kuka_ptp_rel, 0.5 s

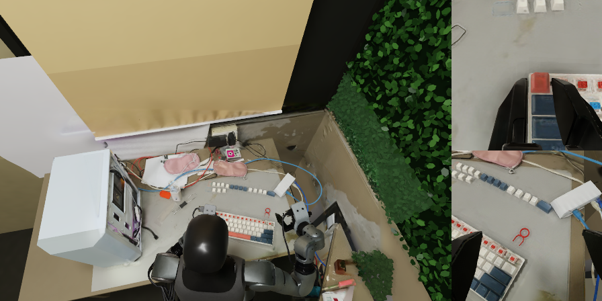R joints -9 -46 -47 -39 9 80 76, 241 -266 195, 71 36 -60, 42 -91 -5, 82. L joints -19 18 -34 -30 -54 48 62, 261 36 41, 75 -9 -66, -13 -99 0, 21. Camera -83 -43 1145, 52 3 -85, 7 -100 1

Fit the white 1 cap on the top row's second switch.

L: PTP_REL {A1 -6.60, A2 -2.11, A3 5.37, A4 1.32, A5 -7.15, A6 6.04, A7 3.97}
L: GRIP(20.2)
